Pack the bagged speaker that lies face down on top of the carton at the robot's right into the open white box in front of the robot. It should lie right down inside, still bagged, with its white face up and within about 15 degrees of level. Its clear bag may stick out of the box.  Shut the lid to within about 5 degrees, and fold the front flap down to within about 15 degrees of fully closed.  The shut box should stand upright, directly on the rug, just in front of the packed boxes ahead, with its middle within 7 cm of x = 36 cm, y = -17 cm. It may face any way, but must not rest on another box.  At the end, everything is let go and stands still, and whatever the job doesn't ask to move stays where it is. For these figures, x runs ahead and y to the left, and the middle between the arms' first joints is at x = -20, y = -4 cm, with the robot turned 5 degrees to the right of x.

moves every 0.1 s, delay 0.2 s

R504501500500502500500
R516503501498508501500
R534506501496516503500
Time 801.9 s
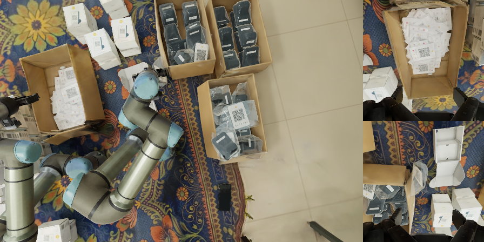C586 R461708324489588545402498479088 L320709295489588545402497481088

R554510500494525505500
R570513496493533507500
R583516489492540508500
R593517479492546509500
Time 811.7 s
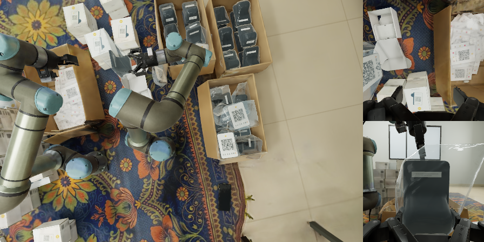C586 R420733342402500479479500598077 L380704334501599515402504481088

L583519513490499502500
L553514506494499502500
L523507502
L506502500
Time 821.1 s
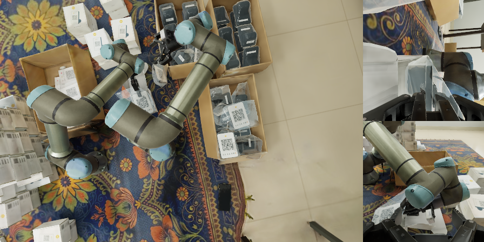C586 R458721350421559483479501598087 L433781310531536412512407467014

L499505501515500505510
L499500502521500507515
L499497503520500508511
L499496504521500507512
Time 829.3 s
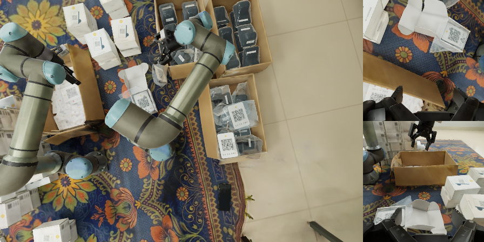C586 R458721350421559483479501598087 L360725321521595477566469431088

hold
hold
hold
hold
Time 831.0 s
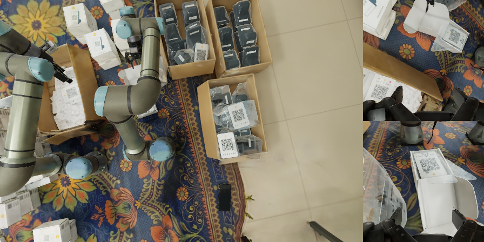C586 R432781353514577437403499477087 L357722321521595477567469433088

R498503501500497500500
hold
hold
hold
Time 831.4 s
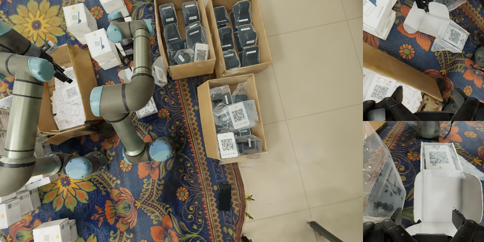C586 R430784354521577439406500467087 L357722321521595477567469433088

R504504498500500500478
R507508496500500500478
R510510494500500500466
R510509495500500500482
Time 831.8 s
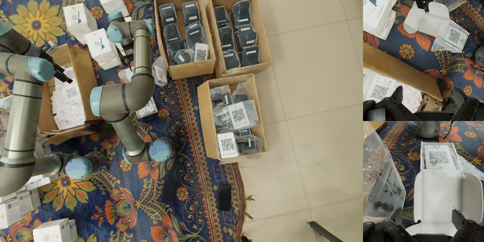C586 R431785353521576439406500467070 L357722321521595477567469433088

R510509494500500500474
R510509494500501500486
R506505495501501500460
R503502497502500500469
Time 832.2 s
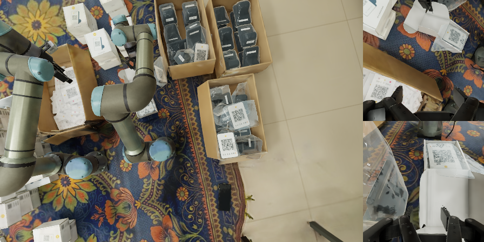C586 R434789351521576439406499467041 L357722321521595477567469433088

R498498498502500500462
R496497498502500500478
R496495499503500501490
R498495500504500502500
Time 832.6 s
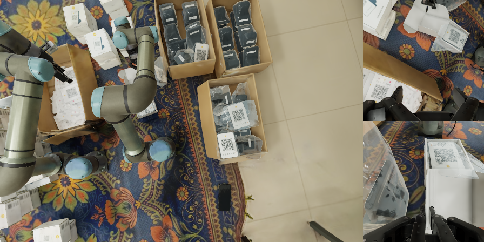C586 R434789350521577440405500468003 L357722321521595477567469433088

R494488500510497504500
R489482500516495506500
R487477498521494508497
R489477497520495508497
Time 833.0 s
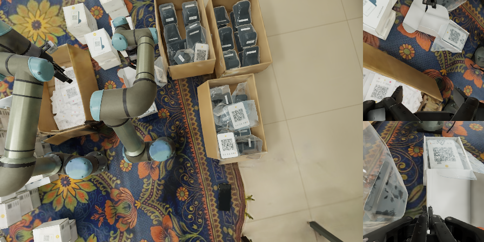C586 R432786350519584450406500465003 L357722321521595477567469433088

R492478495520496508497
R493478495520496509497
R494479493520496509497
R495480492520496509497
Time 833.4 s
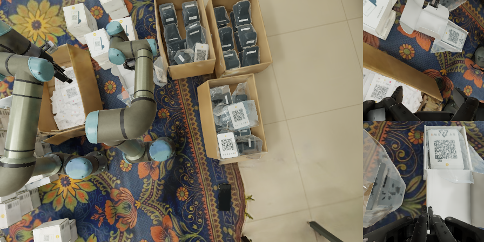C586 R429778349511596474409500460003 L357722321521595477567469433088

R496481490520496509497
R498482489520496510497
R499483489519496511497
R500484488519497511497
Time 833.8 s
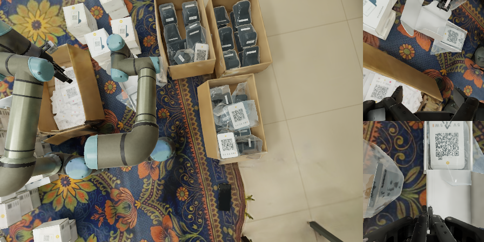C586 R427771346500600500411500455003 L357722321521595477567469433088

R501485487519497511497
R502486486520497510497
R503488486518497510497
R504490486517498509497
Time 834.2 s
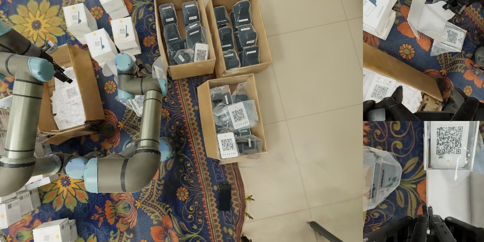C586 R427766341486596523413499451003 L357722321521595477567469433088

R503493490512499507497
R504494490512499507497
R504495490512498507497
R505495489513498508497
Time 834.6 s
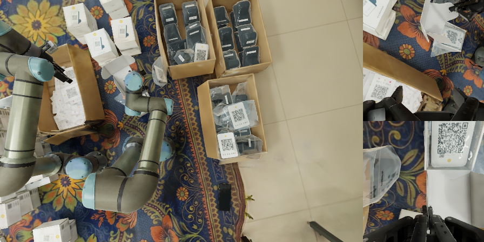C586 R429763337476589539414500449003 L357722321521595477567469433088

R504497490512499507497
R504497491510499506497
R503498491510499506497
R503498492509499505497
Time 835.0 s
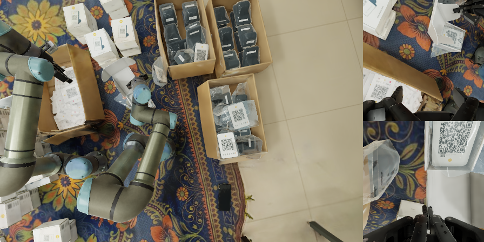C586 R430761333468579552415500448003 L357722321521595477567469433088

R502499495506500504497
R501499498
R500500499
R500500499500500500521
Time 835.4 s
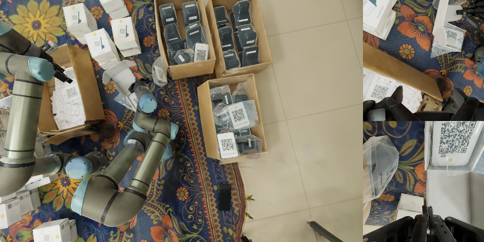C586 R431761331464573558415500447003 L357722321521595477567469433088

R500500499500500500521
R502497496500500500521
R504494493500500500509
R508488489
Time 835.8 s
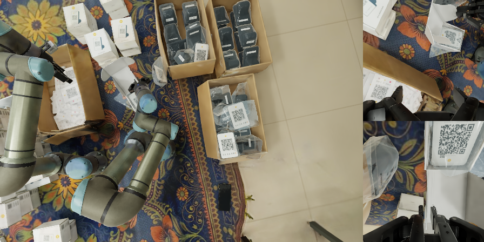C586 R431761331464573558415499447024 L357722321521595477567469433088

R509486487
R507489491
R502495496
hold
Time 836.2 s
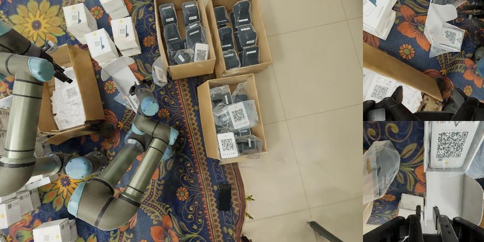C586 R434757326464573558415500447024 L357722321521595477567469433088

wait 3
R503501505493500504500
R505503510486500508500
R507504514481500512492
R506504513481500512492
